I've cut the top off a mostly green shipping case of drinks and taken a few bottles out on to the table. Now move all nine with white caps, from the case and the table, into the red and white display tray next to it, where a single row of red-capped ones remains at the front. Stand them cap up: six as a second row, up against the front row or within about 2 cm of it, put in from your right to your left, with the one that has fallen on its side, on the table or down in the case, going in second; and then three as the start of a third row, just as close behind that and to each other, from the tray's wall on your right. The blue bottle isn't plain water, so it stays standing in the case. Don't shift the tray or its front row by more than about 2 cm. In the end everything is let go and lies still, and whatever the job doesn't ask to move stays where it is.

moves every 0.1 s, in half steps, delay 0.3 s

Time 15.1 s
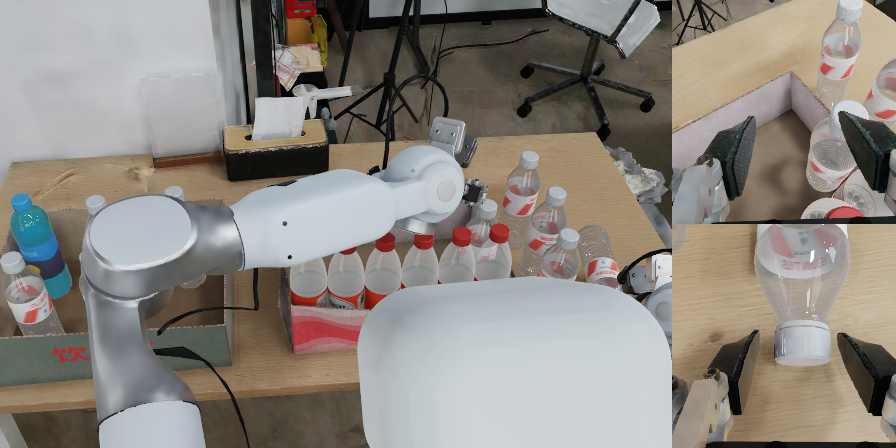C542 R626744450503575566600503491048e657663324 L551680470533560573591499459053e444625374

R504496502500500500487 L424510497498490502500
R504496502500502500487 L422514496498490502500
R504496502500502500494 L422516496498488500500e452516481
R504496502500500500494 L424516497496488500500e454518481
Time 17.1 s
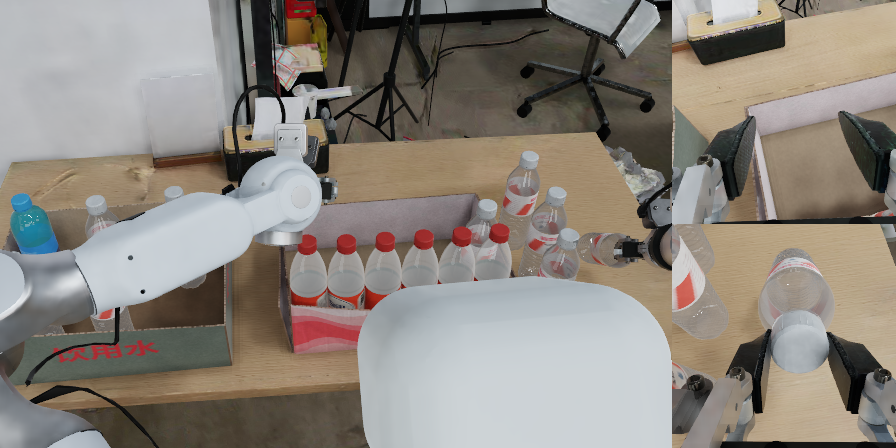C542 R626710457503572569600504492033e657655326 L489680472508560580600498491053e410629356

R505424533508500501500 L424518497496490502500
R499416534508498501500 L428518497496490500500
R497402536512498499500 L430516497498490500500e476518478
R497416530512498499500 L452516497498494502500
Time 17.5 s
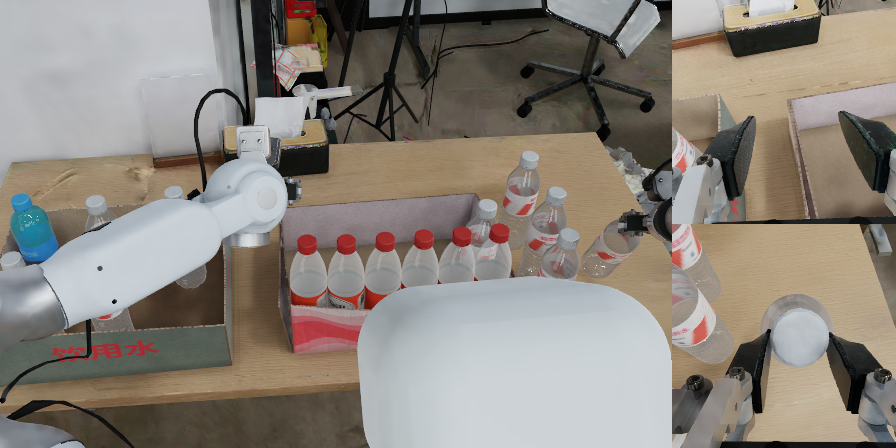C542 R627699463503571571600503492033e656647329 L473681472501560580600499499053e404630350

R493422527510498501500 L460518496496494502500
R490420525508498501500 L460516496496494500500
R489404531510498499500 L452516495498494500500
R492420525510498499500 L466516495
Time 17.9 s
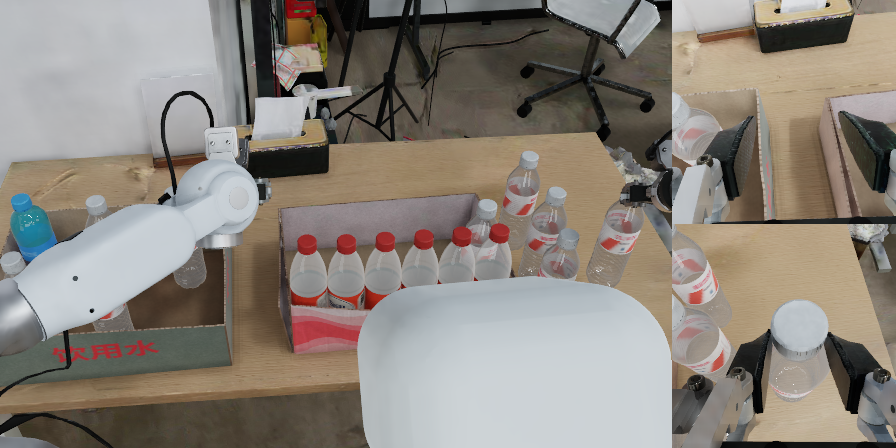C542 R626688467502568573600503494032e655639331 L463682473497560580600499504053e400632347

R492424523508498501500 L466518495496496502500
R488422523508498501500 L462518494496494500500
R485404529510498499500 L454518496496492500500
R490424521510498501500 L466516495
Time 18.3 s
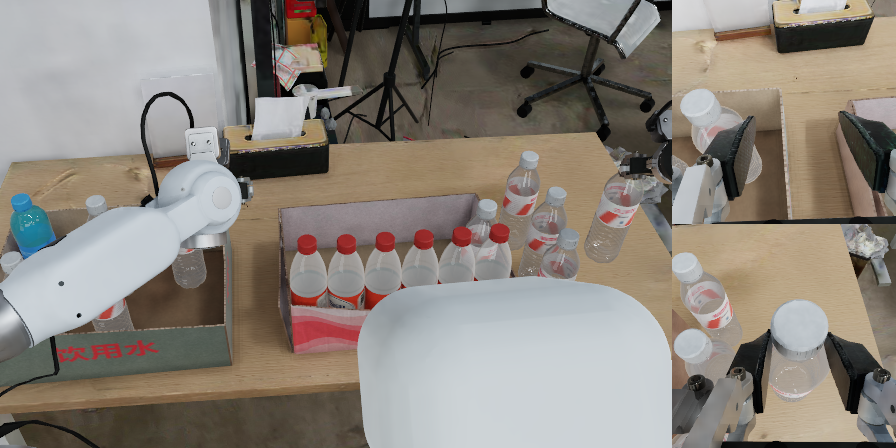C542 R623676471501566575600503496032e652630333 L456682473494560580600499508053e398633344

R488428519508498501500 L474516496
R486422521508500501500e478450504 L472516495
R479404526510498499500 L466514497
R484422521510498499500 L474514496
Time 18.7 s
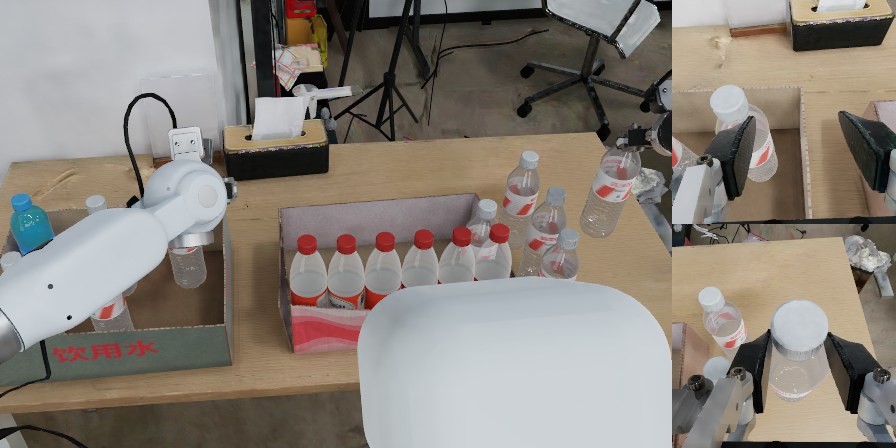C542 R620665474499564577600503498032e649622335 L449682474492560580599498512053e397633342

R484430517508498501500 L480514494
R474428516508498501500e474452501 L482514494e497488492
R468408519510498501500 L478514496e497486492
R476424516510498501500 L484512494
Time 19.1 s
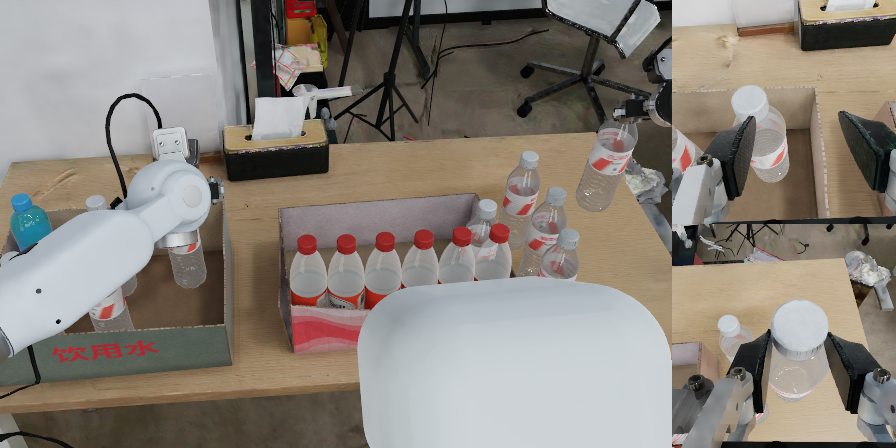C542 R617654478498561579600503500032e645613336 L444682474491560579599498512053e395633340

R471434511510498501500 L486512495
R457436510508498501500e468452497 L486514495
R451430509510496501500e462444494 L484514494
R449436505510496499500 L484514494
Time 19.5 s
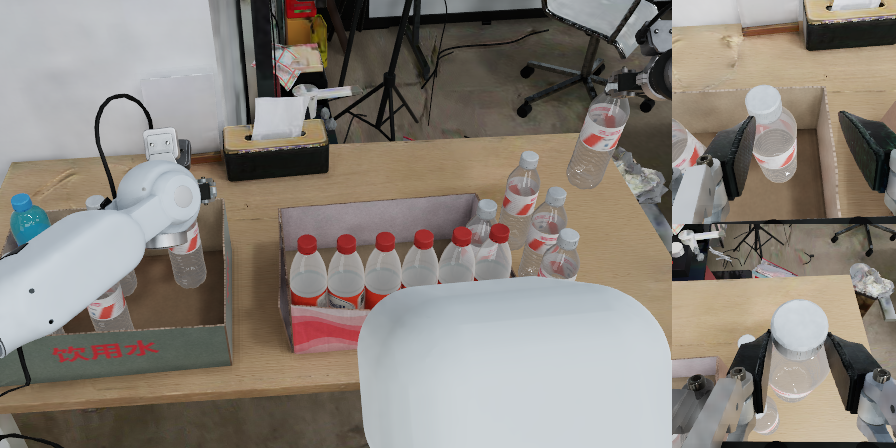C542 R611644480497559581600503502032e640606337 L441683474491560579599498512053e394632339

R445450503510496499500 L484514494
R430466499508494501500 L482512494498498502500e499488494
R422472496510492501500 L484514494e501486494
R424484497510492501500e476474500 L488512495
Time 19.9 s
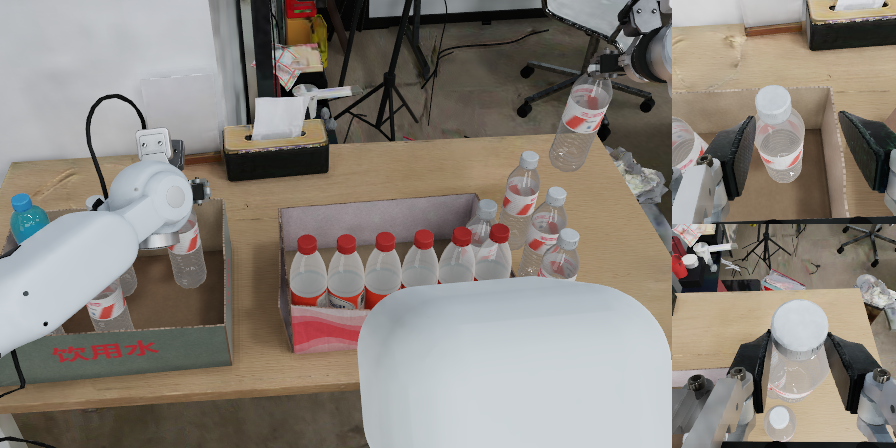C542 R601636481495556583600502504032e634598337 L438683474492560580599498512053e394632337

R424496497508494501500e476474502 L490512495
R428502497508494499500 L492512495
R430508499508494501500 L494514495
R432520501506494501500 L498514496
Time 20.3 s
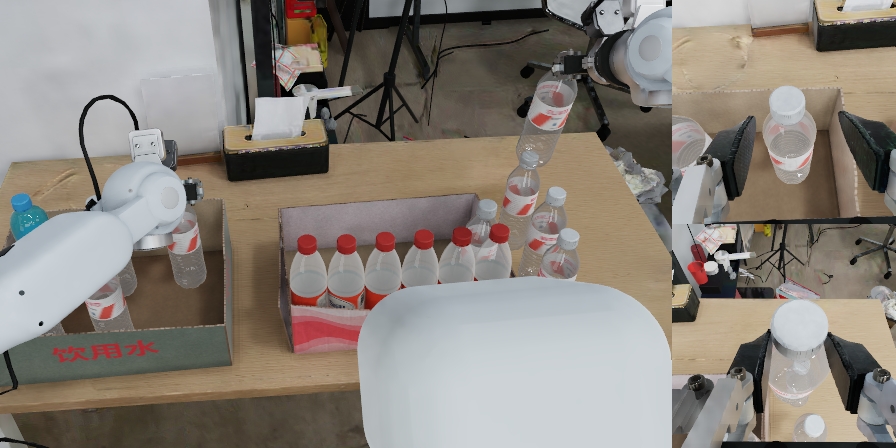C542 R586636480491553585600503509032e631595339 L435683474490560580599499513053e394630336

R434524502506494501500 L499514494
R438528502508494503500 L499514494e502484498
R440532502508494503500 L501514494e504482498
R444538501506496501500 L503512494
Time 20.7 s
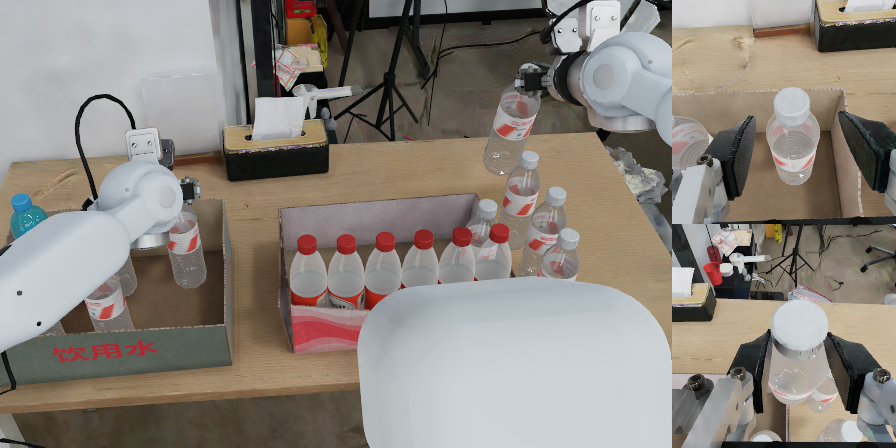C542 R574641480488550586599502512032e628594341 L435682474490560580599499513053e393630336

R446540499506496501500 L505512494
R446540495e493518531 L505514494
R450544493e493520531 L505514494
R453546491 L502512496
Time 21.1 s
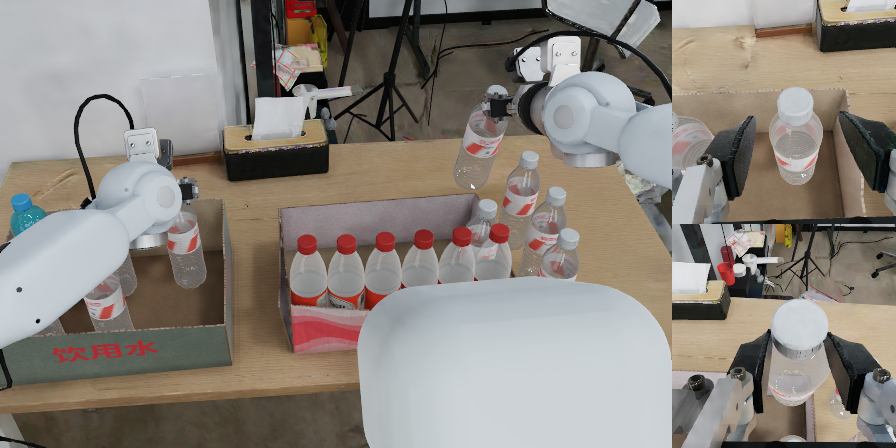C542 R562651480485546587599503516032e625596347 L434682474490560580599499513053e394628336

R457550492 L502508498
R459546492 L502506498e504486500
R463546490 L500506498e504484498
R467542491e495526530
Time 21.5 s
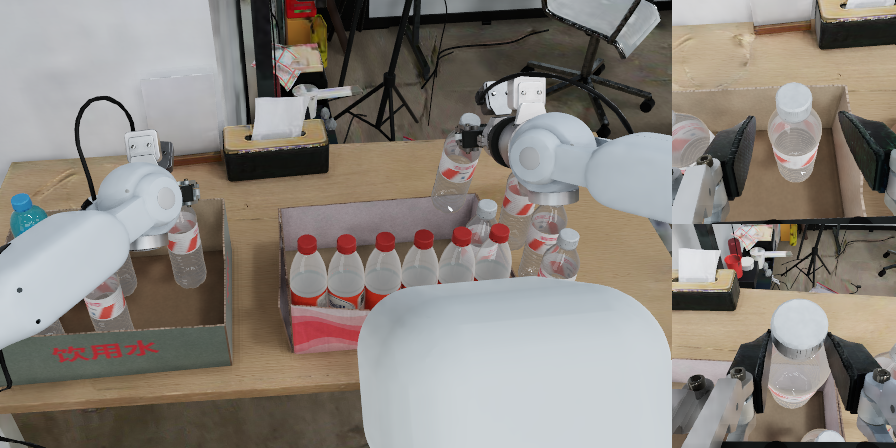C542 R554663478485546587599503516032e623599353 L434683474490560579599499513053e394628336

R475532494e497526526
R480524496
R486514501
R490502503
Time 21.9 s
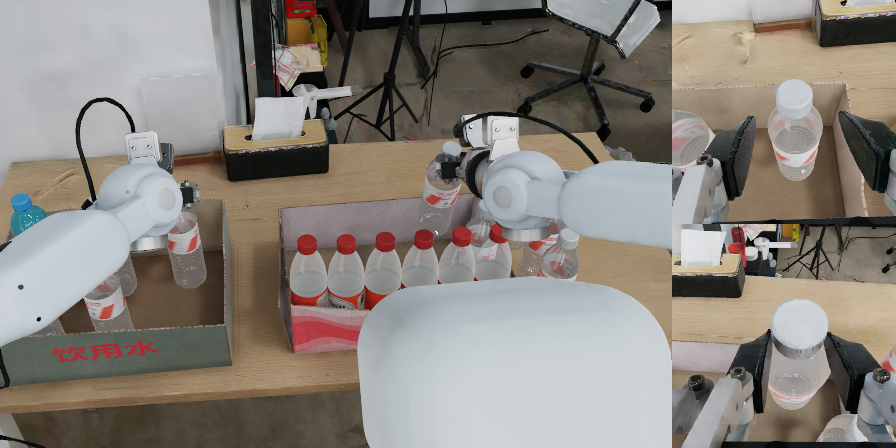C542 R549673476485546587599502516032e620601358 L434684473490561579599499513053e394626336

R492500501
R494500503
R496496504 Le504486498
R496496504 Le504484498
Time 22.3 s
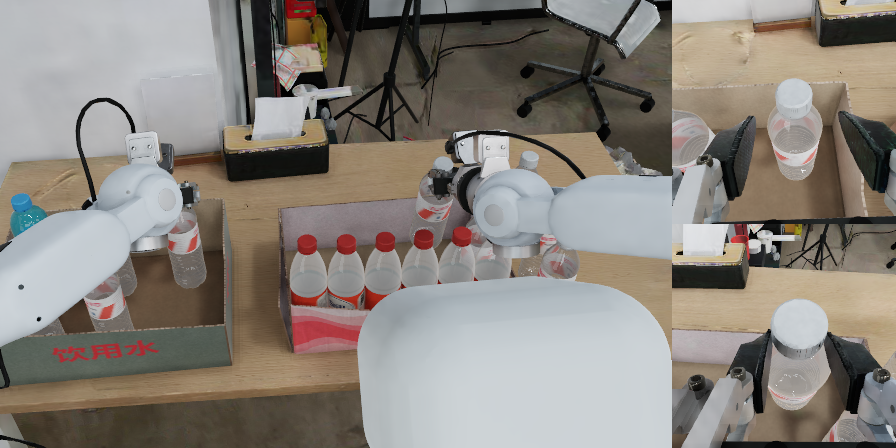C542 R547679475484546587599503516032e620604360 L434684473490561579599499513053e395626336

R495494506
R496498504
R498500504
R497500506e503514506
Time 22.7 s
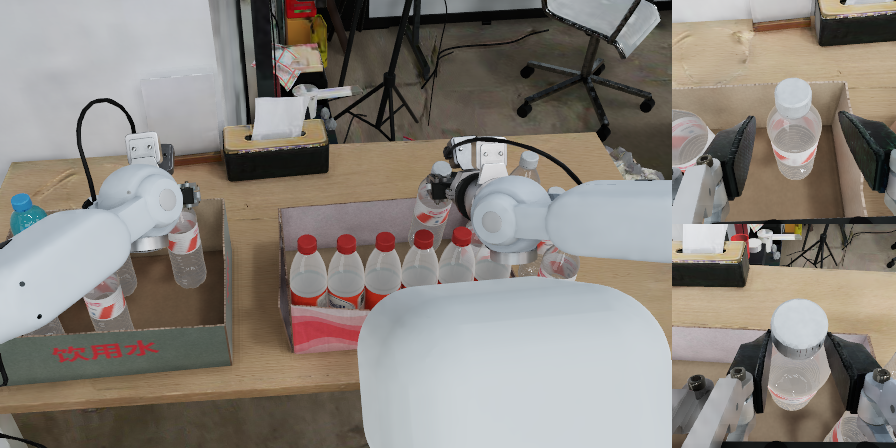C542 R546681475484546587599503516032e619605361 L434684473490561579599499513053e395624336

R497498506e503514508
R495492506
R497486506
R497482506
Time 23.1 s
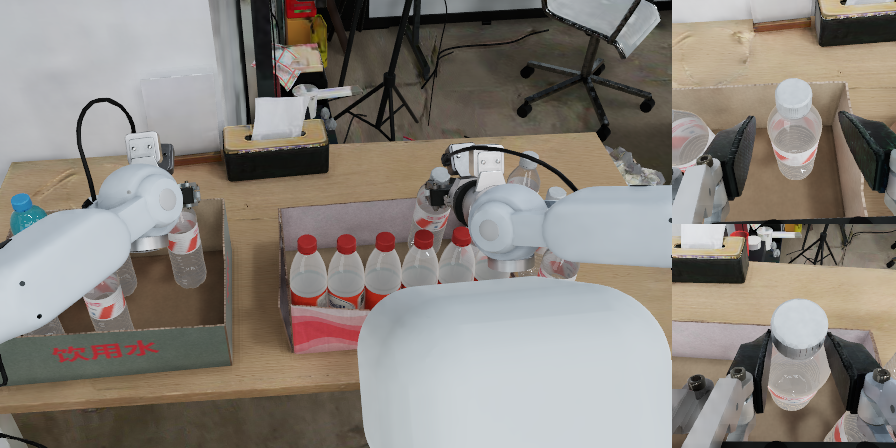C542 R546684475485547587599502516032e619606362 L434684473490561579599499513053e395624336

R497480506
R497480508
R499480508
R499480508
R499480508
R497480508
R499480508
R499484506
R499484506
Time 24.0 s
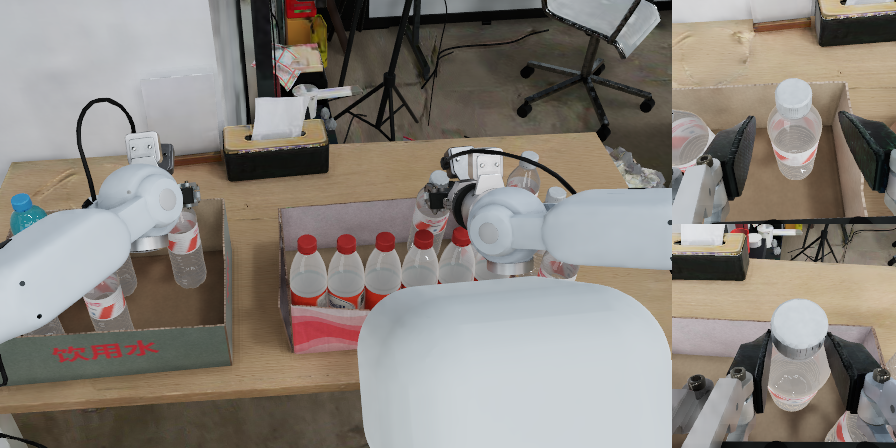C542 R546684474484547587599502517032e619607363 L434684473490561579599499513053e395624336

R499484506
R499486506
R499486506
R501488506
R501488506
R501488506
R500488504
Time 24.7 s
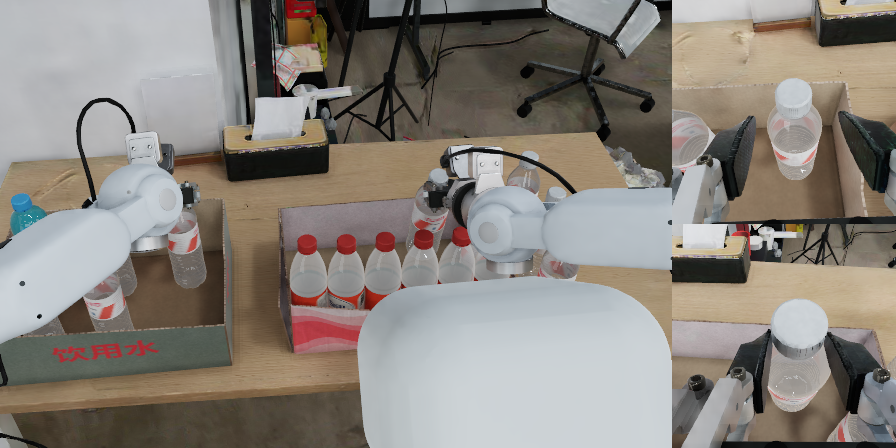C542 R545684475484546587599503516032e619607363 L434684473490561579599499513053e395624336

R500488504
R500492504
R502494504
R502494502
R500494502
R500494502
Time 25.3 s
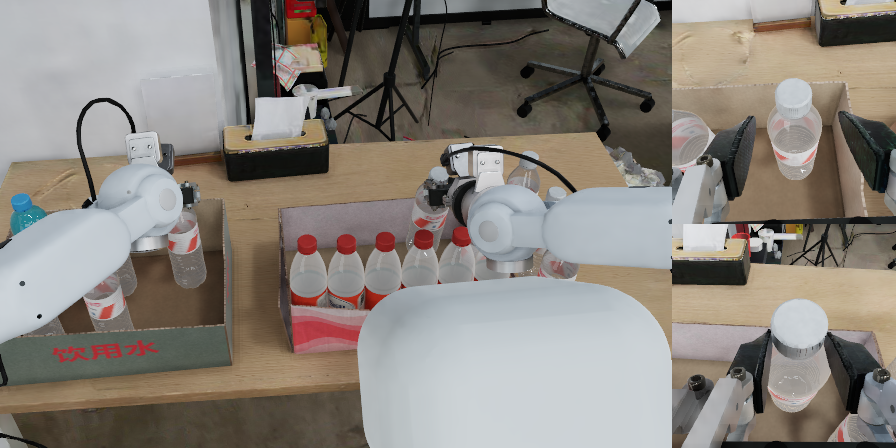C542 R545683475484546588599503516032e620607363 L434684473490561579599499513053e395624336

R500494502
R500494502
R500494502
R500496502
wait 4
R503506494494500499490 L499510514
R507514489486500499490 L497522528
R514524481474500496490 L492538541
R516528479466502495490 L489546549
R516526483476502498490 L490542543
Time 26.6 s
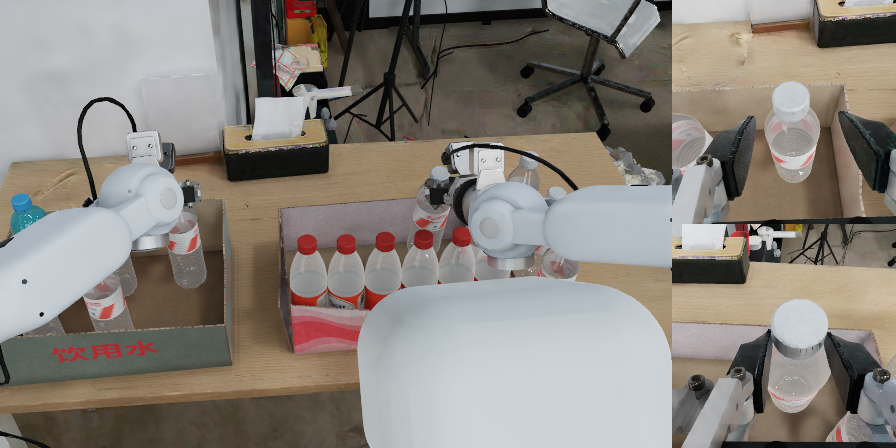C542 R546684474484548586599503516032e620606362 L435685475491560579599499512053e396624337

R513524489486500499490e512516503 L491536533
R515538485490498499490e518526504 L494520520500500500460
R519546488 L495512508500500500460
R511544489 L496504504500500500460
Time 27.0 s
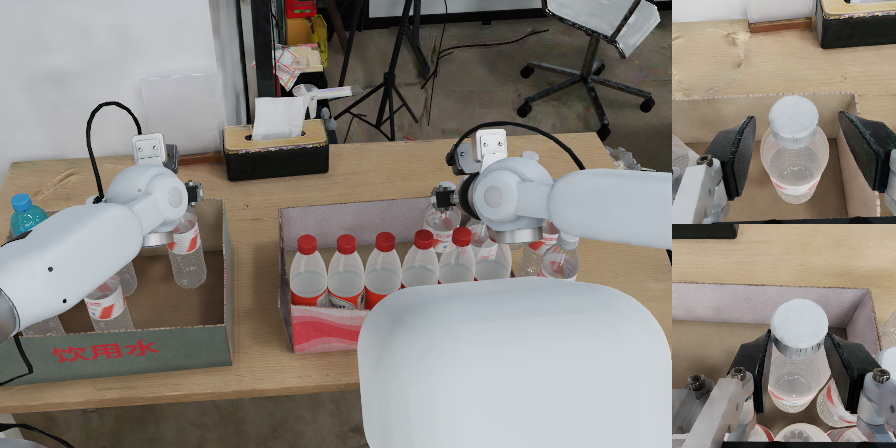C542 R549689470486564575599503515032e620606361 L433693485491561579599499512053e400627344

R503538488 L498502502500500500470
R501526492498500498522 L498502500500500500470
R501518492498500500522 L498502500500500500470
R501516492496500500517 L498480500
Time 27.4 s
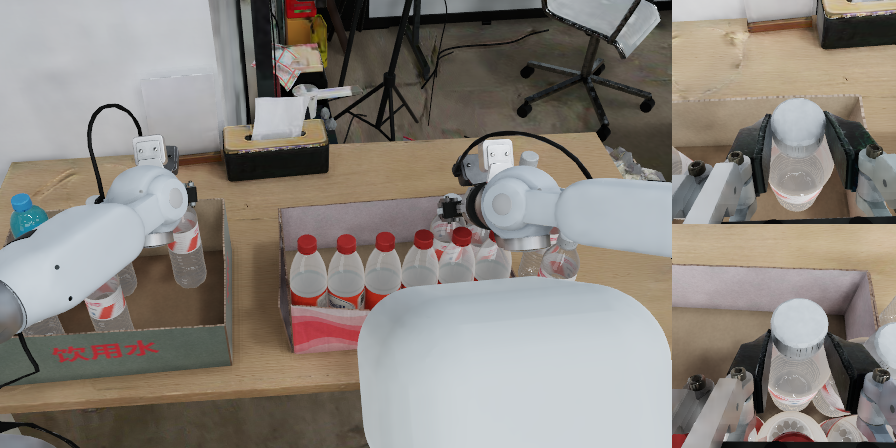C542 R552694469486565575599504515032e623609362 L433694486491561579599498512031e400627345

R501520490494500497505 L498456498
R506506482 L496430498
R508492477496500498500e517504488 L494406501
R510484475e522504482 L496396502
